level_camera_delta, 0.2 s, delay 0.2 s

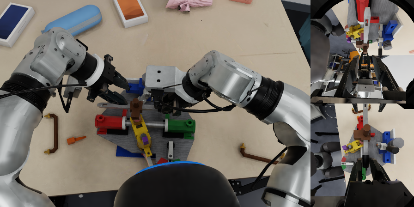R 21 516 263, -50 87 2, 5 1 100, 17. L -65 471 269, 57 82 -4, 5 1 100, 32. Camera 696, 0 89 46, 100 0 0

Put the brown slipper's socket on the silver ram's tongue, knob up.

R500500500500500500483 L512516498500500500499
